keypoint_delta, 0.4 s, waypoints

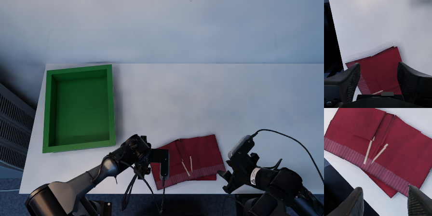R 199 824 117, -41 86 29, 70 9 71, 37. L -63 931 158, 2 100 2, 4 -2 100, 55. Camera 1063, 0 93 36, 100 0 0

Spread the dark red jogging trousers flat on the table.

R499499502506501505500499498 L498503498496502499494499490
